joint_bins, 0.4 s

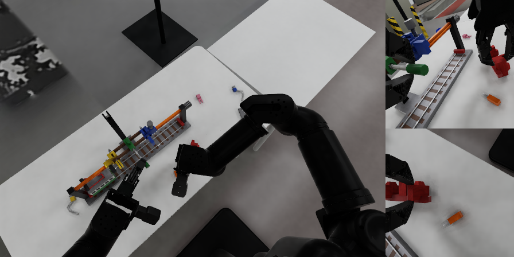R joints 97 -147 -59 -106 5 49 63, 449 -176 65, 13 -22 -97, 85 53 0, 27. L joints -105 26 -144 -102 -7 12 9, 539 -11 179, 46 -65 -60, 2 69 -73, 16. Camera 242 6 1053, 28 -27 -92, -69 -72 0

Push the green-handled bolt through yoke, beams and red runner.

115 133 127 114 125 132 137 0 128 128 128 128 128 128 128 0
